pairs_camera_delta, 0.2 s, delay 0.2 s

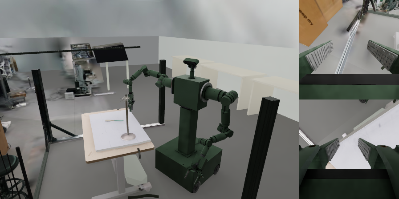R -227 128 2416, 0 94 34, -21 34 -92, 52. L 309 638 1518, -52 81 -26, -69 -22 69, 85. Base. Camera 994, 0 -94 -34

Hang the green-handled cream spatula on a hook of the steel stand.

R: position x=+0 y=+0 z=+0 rotation rx=+0.0 ry=-0.1 rz=+0.0 grip=+1 | base forward=+19 left=-1 turn_left=+2.3
